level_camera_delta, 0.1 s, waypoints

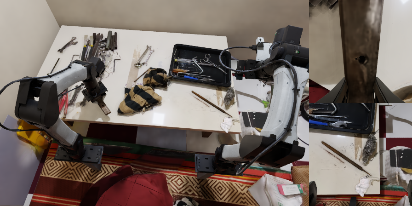R 373 552 438, 5 87 48, 100 -2 -7, 98. L -267 803 462, 0 100 -1, 79 1 61, 29. Camera 863, 1 87 49, 100 -2 0

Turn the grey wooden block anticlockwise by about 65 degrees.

R500500500 L485500475502450500471
